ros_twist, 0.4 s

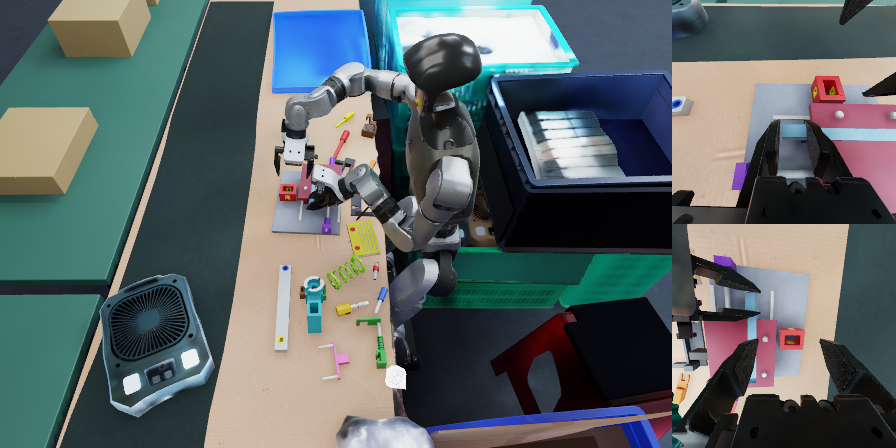R 329 -81 116, 14 29 -95, 99 -5 13, 67. L 291 -31 60, 79 -10 -61, -11 -99 3, 25. Camera 260 737 948, -3 -61 -79, -100 5 0

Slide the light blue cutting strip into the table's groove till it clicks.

right_twist: {linear: {x: -0.025, y: -0.062, z: 0.032}, angular: {x: 0.17, y: 0.03, z: -0.03}}
right_gripper: {position: 0.069}
left_twist: {linear: {x: 0.000, y: 0.000, z: 0.000}, angular: {x: 0.00, y: 0.00, z: 0.00}}
left_gripper: {position: 0.000}
